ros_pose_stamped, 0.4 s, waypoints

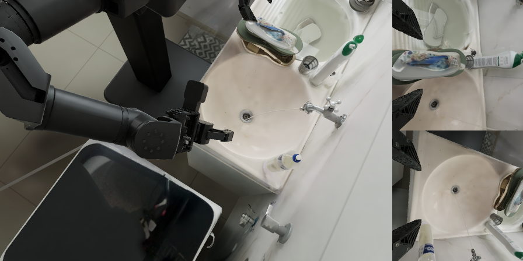R 320 -296 200, 24 49 -84, 94 11 34, 95. L 257 174 170, 67 0 -74, -6 -100 -5, 95. Camera 377 -528 996, -13 23 -96, 85 52 1
right_pose: {position: {x: 0.3195, y: -0.2962, z: 0.1997}, orientation: {x: -0.607, y: -0.741, z: -0.280, w: 0.064}}
right_gripper: {position: 0.0945}
left_pose: {position: {x: 0.2569, y: 0.1743, z: 0.1700}, orientation: {x: -0.933, y: 0.035, z: -0.357, w: 0.012}}
left_gripper: {position: 0.0946}

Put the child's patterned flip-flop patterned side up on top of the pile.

right_pose: {position: {x: 0.3195, y: -0.2960, z: 0.1998}, orientation: {x: -0.607, y: -0.741, z: -0.280, w: 0.064}}
right_gripper: {position: 0.0946}
left_pose: {position: {x: 0.2521, y: 0.1737, z: 0.1944}, orientation: {x: -0.931, y: 0.039, z: -0.363, w: 0.012}}
